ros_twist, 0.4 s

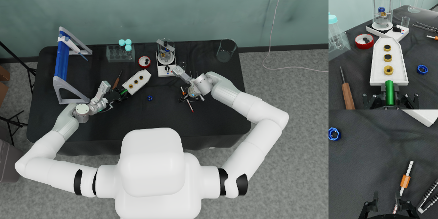R 452 -118 54, 16 28 -95, 66 -74 -11, 32. L 482 202 61, 63 -66 -41, -72 -69 1, 16. Camera -42 -16 1229, 34 0 -94, 0 -100 0

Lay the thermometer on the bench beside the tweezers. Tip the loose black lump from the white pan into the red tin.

right_twist: {linear: {x: -0.113, y: 0.020, z: 0.023}, angular: {x: 0.61, y: -0.49, z: 0.72}}
right_gripper: {position: 0.037}
left_twist: {linear: {x: -0.004, y: 0.009, z: -0.091}, angular: {x: 0.01, y: -0.01, z: -0.04}}
left_gripper: {position: 0.000}
